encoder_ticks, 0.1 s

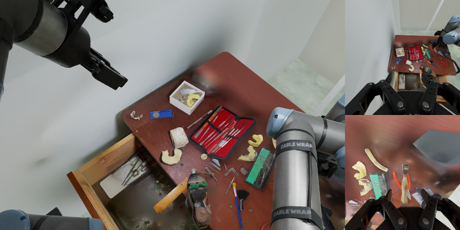R joints -60 -143 -52 -86 93 14, 723 -32 47, -20 -5 -98, 26 -97 0, 87. L joints -44 -53 -110 -85 71 41, 372 368 437, 48 2 -88, 2 -100 -1, 88. Camera 222 0 851, 35 41 -84, 76 -66 0
1360,417,1457,1066,3109,2204,87,1545,1446,795,1080,2855,2512,88

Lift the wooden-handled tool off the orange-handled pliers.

1361,414,1458,1066,3110,2205,87,1545,1446,795,1080,2855,2512,88
